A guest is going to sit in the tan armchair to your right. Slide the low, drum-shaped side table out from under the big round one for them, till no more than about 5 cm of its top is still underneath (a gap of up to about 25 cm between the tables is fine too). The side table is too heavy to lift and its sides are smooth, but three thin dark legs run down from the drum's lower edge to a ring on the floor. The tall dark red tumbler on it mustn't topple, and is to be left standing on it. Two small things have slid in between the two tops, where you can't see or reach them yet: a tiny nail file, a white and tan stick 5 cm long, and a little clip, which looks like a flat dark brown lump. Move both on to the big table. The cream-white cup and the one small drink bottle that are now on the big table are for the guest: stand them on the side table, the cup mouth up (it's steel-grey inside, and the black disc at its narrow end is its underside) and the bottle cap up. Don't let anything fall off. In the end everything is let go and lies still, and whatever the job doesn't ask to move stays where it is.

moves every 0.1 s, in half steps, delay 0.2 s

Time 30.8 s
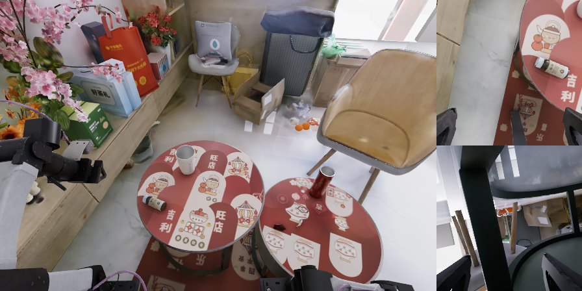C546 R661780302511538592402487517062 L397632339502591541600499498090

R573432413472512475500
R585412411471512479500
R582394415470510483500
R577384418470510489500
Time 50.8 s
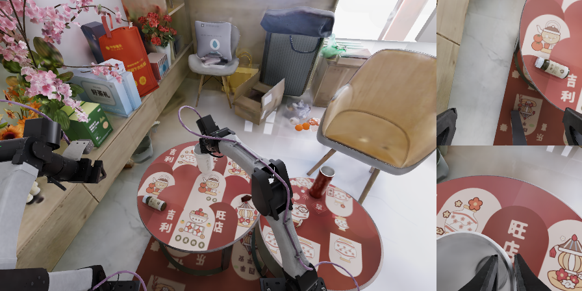C546 R497659406492576565599499514014 L397632339502591541600499498090

R656324501533526506490
R660334493533528506490
R662336487535528505490
R661336479536528503490
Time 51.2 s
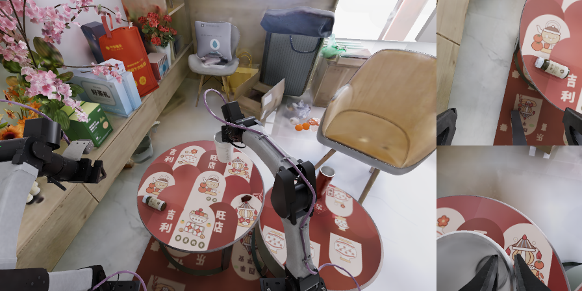C546 R522646407501574568600498500014 L397632339502591541600499498090

R661336473538528500490
R660340467540528499490
R661346460540528499490
R660352452539530496490
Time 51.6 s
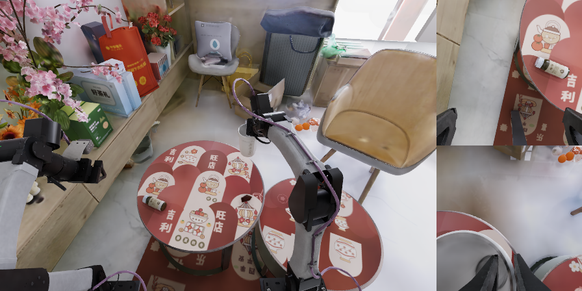C546 R548636405513571570599497485014 L397632339502591541600499498090

R658354445541530494490
R651358437540530491490
R649358430542530490490
R648362425541530487490
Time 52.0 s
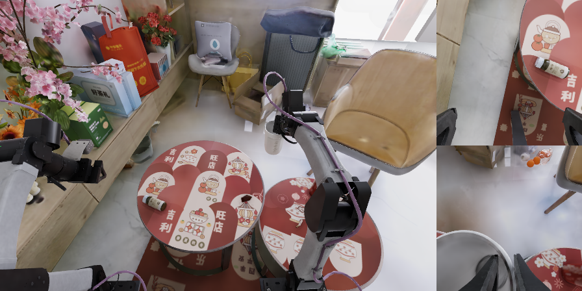C546 R575629398526568569595496468014 L397632339502591541600499498090

R647364421541530487490
R642370414541530484490
R634374410542530483490
R628382403540530479490
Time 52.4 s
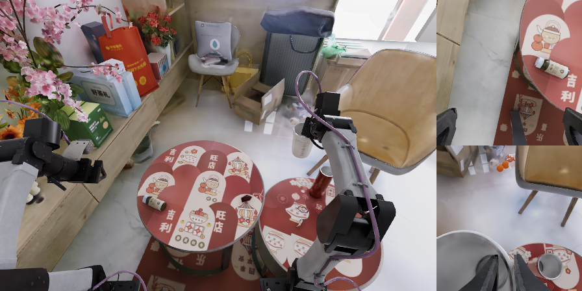C546 R600623386541565564587493451014 L397632339502591541600499498090

R623386399540530479490
R618396395539530475490
R617404391537530473490
R608422392534530474490
